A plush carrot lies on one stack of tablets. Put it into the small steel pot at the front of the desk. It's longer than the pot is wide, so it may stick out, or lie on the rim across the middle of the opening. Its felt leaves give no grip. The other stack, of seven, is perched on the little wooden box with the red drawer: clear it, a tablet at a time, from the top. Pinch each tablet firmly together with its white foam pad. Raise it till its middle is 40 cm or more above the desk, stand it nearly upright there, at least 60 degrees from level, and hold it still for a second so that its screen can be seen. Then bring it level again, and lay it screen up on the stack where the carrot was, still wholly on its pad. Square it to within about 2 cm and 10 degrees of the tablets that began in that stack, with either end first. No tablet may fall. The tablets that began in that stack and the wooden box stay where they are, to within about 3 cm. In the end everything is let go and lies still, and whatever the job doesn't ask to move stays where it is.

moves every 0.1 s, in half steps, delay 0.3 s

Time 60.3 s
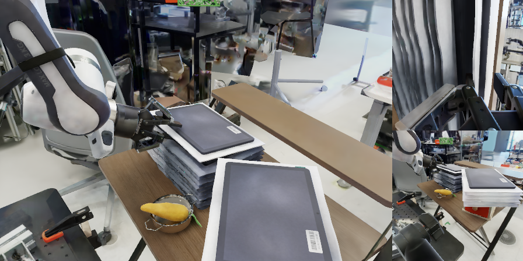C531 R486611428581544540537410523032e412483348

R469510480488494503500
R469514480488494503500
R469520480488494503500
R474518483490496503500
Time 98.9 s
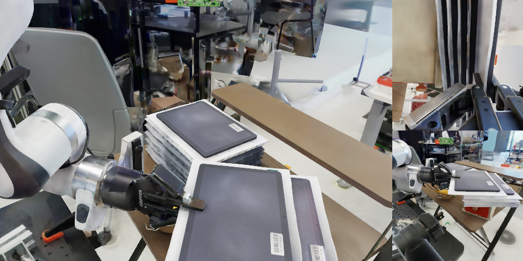C531 R503605354595507471506400499013e412486352

R501386540494488450490
R497352559494484440490
R487328572495480432490
R478316577497478428490
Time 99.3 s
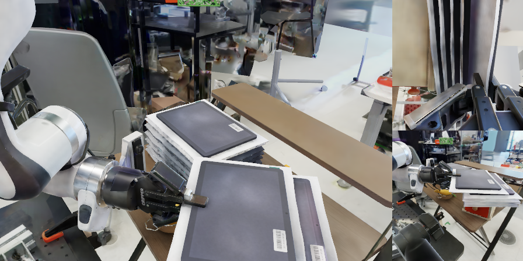C531 R504600355596497472497400501013e411487354

R463314575497478426490
R453316573499478426490
R438324568501478425490
R426330566503476427490
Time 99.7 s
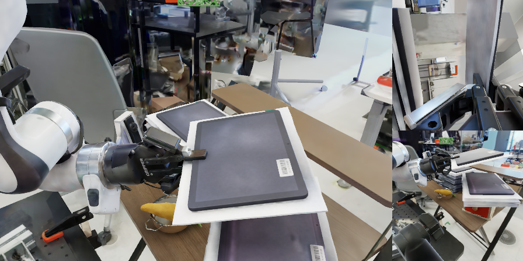C531 R503578366593468482468405502013e407487356

R411340562505476427490
R400346557507476427490
R389358548509476424490
R382366543509476424490
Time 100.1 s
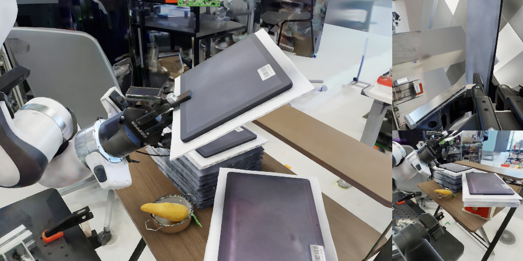C531 R496556375580440491440420497013e403488358

R383386533509478430490
R386400524510480436490
R405424514510486448490
R420442506509490459490
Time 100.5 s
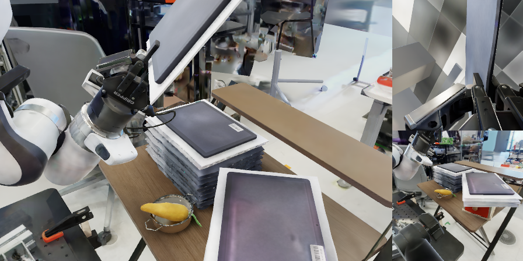C531 R482538382558418496419443486013e399490361

R443460497508494471490
R457470493507498479490
R465474490506500483490
R466476490506502485490
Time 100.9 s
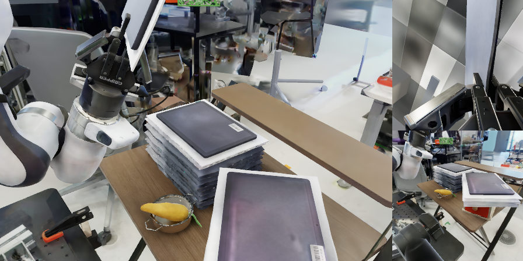C531 R474531385543410498412458478013e398493364

R466476490506502485490
R466476490506502487490
R473480493505502489490
R483488496503500494490
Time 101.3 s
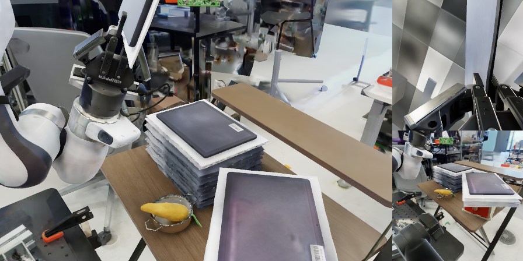C531 R473530385541409497411461478013e398493364

R494494497
hold
hold
hold
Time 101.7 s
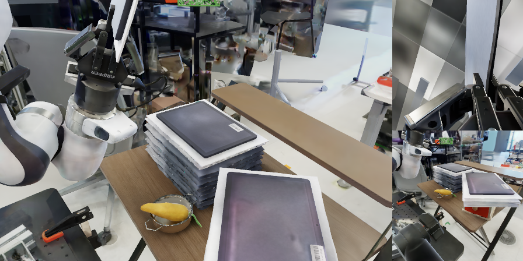C531 R469528384536407495409466477013e397494365

hold
hold
hold
hold
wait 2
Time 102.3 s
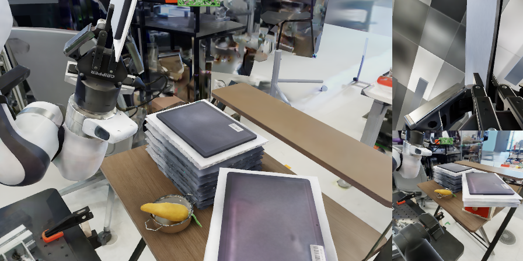C531 R469528384536407495409466477013e397494365

hold
hold
hold
hold
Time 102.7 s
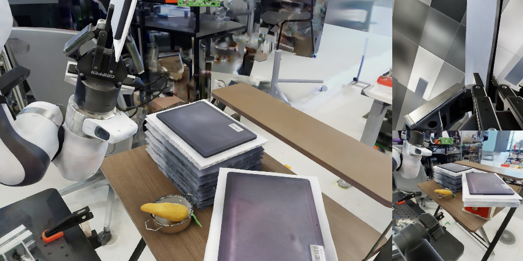C531 R469528384536407495409466477013e397494365

hold
hold
hold
hold
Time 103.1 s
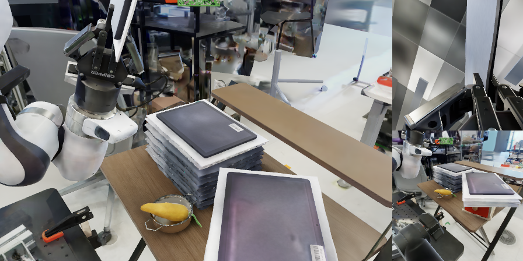C531 R469528384536407495409466477013e397494365

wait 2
R509506507499498506490
R516510512497496510490
R538524527495492523490
R556534543490488534490
R572552561485484544490
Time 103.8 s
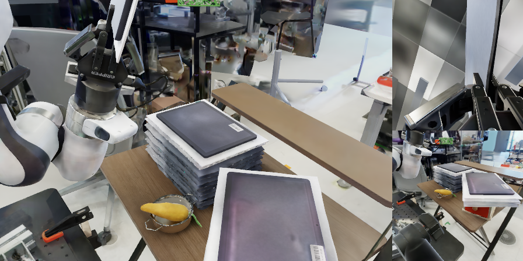C531 R470529384537407495409465477013e397494365

R580562573480484553490
R577574579477482557490
R569582582473482558490
R555590584471480558490
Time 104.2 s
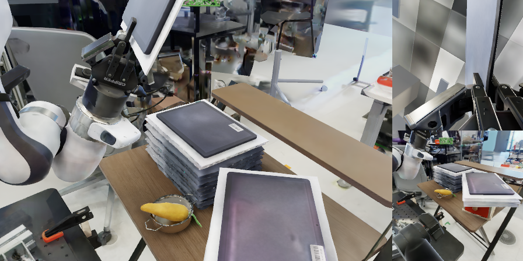C531 R479537392554416503420448472013e397493364

R545598585469480556490
R529606585467480555490
R519614586465480555490
R503620586462478553490
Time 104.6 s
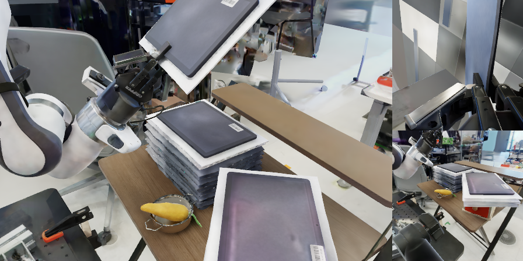C531 R491552405575436518442424471013e398490361

R493624586462478551490
R482624583462478549490
R476626580461478545490
R476616568463482541490
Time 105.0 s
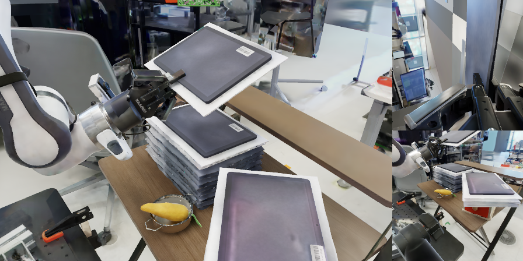C531 R494572417587464534470407479013e399488359

R479606557464484535490
R487588542469488528490
R494576531472490522490
R499562522476492515490
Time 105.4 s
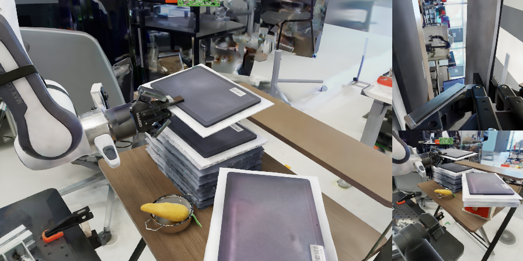C531 R491592427589492545496400492013e401488358

R500554518477492511490
R498542516481494508490
R496532515484494504490
R494524513486494502490
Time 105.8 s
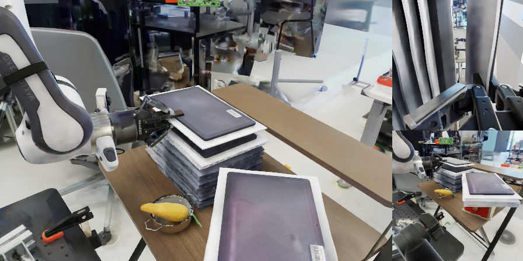C531 R491601429588507547507400500013e402488358

R492518513488494502490
R489518511488494502490
R489518509490494501490
R489514509486494504514
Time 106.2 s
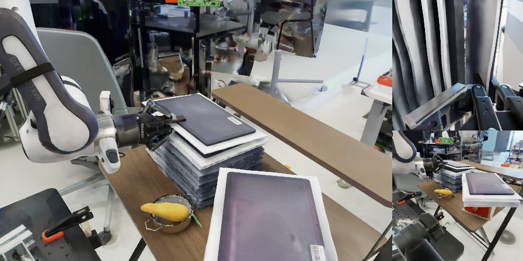C531 R492604430588509547509400503013e403489359

R491510509485492508514
R491506509478492519519
R491502507469492528510
R486498500466492533500
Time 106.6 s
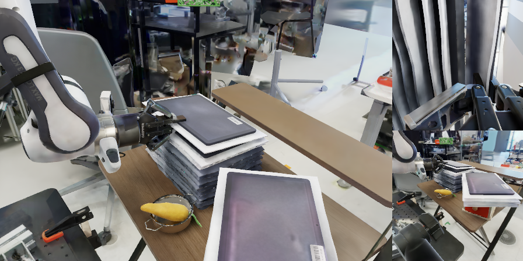C531 R492604430588511547510401504021e404488358

R479502493464492537500
R465506482468492530500
R454514472471494526500
R443524465474494521500
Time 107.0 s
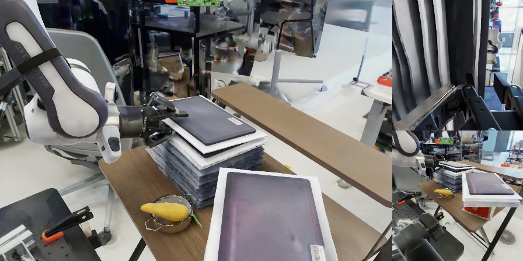C531 R493604432585527545524404513031e405485353

R438530459474494521500
R431530452478494519500
R427524447480496515500
R438516453483496510500
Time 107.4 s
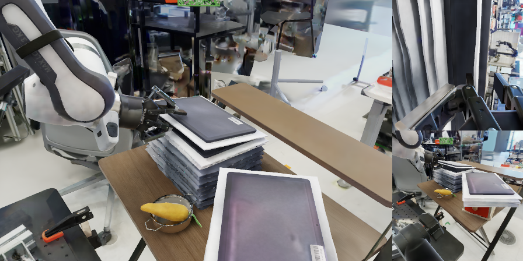C531 R490604430581539544533408521031e405481348

R447512464487496508500
R457510475489494505500
R463510480489494505500
R465512482489494505500
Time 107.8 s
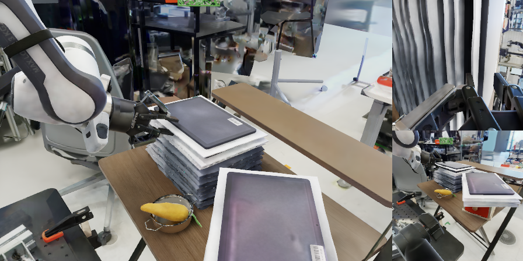C531 R485606426579544542537410524031e405479345

R465516482489494505500
R472516483491496505500
R480512488492498503500
R491506493
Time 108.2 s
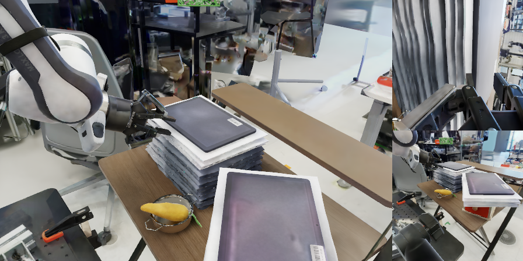C531 R483605425578546542538411526031e404478344

hold
hold
R506500499
R504500501
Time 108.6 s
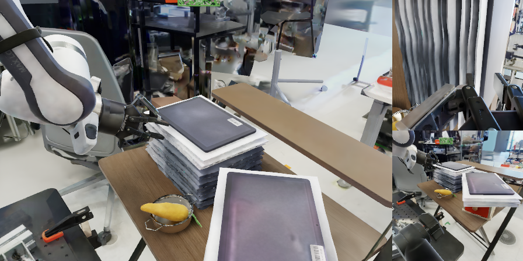C531 R480607423577548541539413530031e403477343

hold
R501500504
R501500504
hold
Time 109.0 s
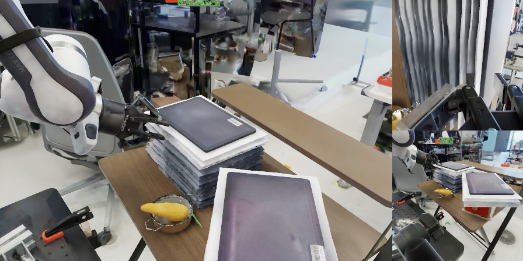C531 R480606423577548541539413530031e403477342

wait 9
R496500497
R491498491
R492496467498506502494
R495492444499512504494
R514492401497526504491
R532490369497536504495
R550492338497548504491
R564494319497556504495
R566496304497562504495
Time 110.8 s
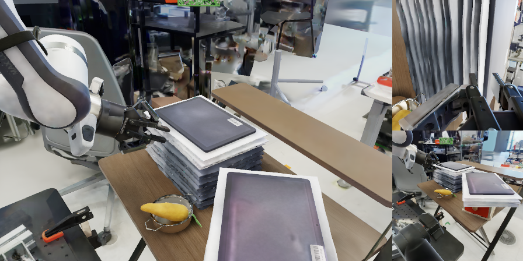C531 R483607414580551532544414526020e404476340

R561498299496566502500
R547500300496566502500
R536500304496566502500
R529500333498556502500
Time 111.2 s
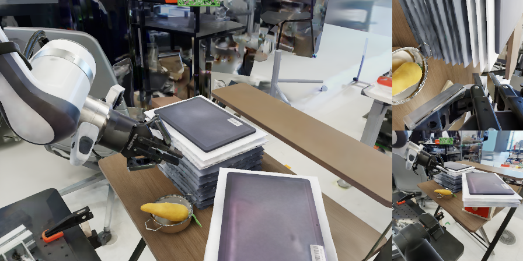C531 R493608388583555506554417512013e406474335

R526498358498546500500
R528496402498530498500
R528494432496518499500
R523494459496510499500
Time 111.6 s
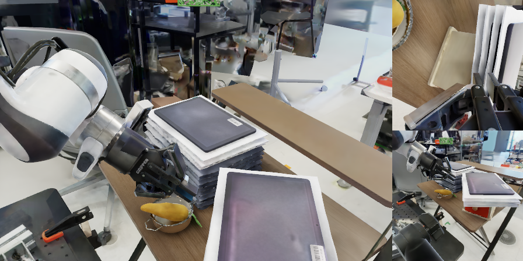C531 R499610364579558481558419495013e408473331

R519494473496506499500
R514496484
R509496489
R507498489
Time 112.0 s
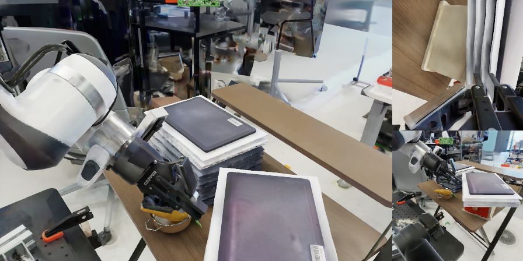C531 R503610357577558475558419490013e410473330

R505498489
R505498489
R505498491
R503498494
hold
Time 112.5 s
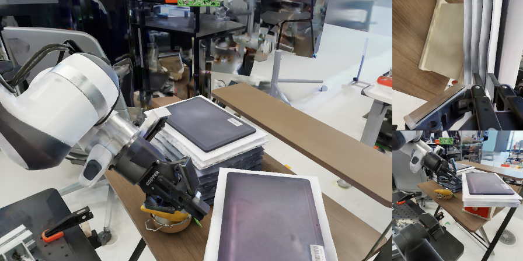C531 R503610356577558474558419490013e410473329

hold
hold
hold
hold
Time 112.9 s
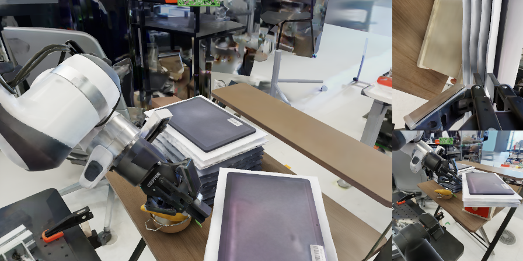C531 R504610355577557473557419491013e410473329

hold
hold
R506502497
R512500498
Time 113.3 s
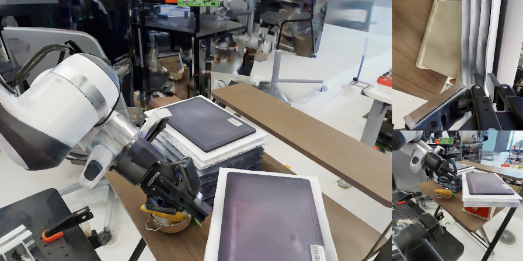C531 R504609355578557473557418491013e410473329

R516500498
R518500500
R518502500
R516504502
R514506502
R515506504
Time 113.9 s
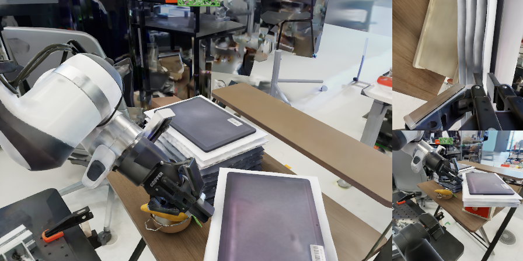C531 R506609354578557472556418491013e410473329

R513508504
R513510504
R511510505
R509510505502494502500
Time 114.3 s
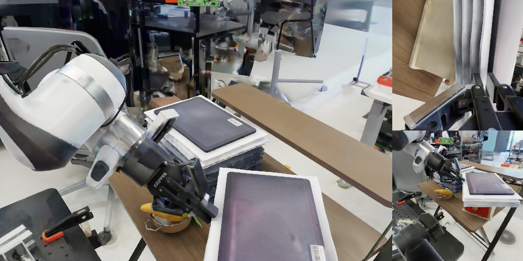C531 R507609354578556471556418491013e411474330

R509508507502494502500
R511508507504494501500
R511508509504494501500
R511506509504494501500
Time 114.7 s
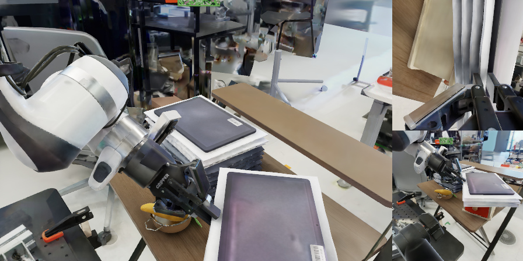C531 R508609354578556471556418491013e412474331

R509506509504494501500
R509506509504494501500
R509506509504494501500
R509506509504494501500
R509506507504496501500
R507506505
R502506504
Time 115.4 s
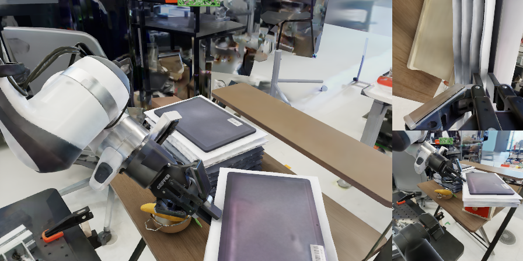C531 R509609354578556472556418492013e412474331

R502506504
R500506502
R500506502
R500506502
